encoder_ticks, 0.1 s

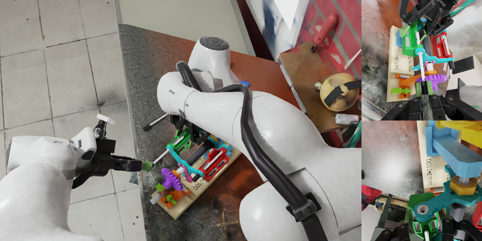R joints 27 17 -19 -116 24 122 53, 547 -90 159, -15 23 -96, -85 -53 0, 45. L joints -10 9 10 -132 -68 110 84, 479 34 195, -6 -85 -52, -59 -39 71, 12. Camera 2 62 1208, 50 -13 -86, -25 -97 0
2356,2240,1829,732,2319,3440,2652,45,1938,2155,2163,542,1279,3305,3009,12

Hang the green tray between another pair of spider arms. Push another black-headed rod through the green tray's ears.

2356,2240,1829,732,2319,3440,2652,5,1934,2165,2159,553,1273,3307,3007,0
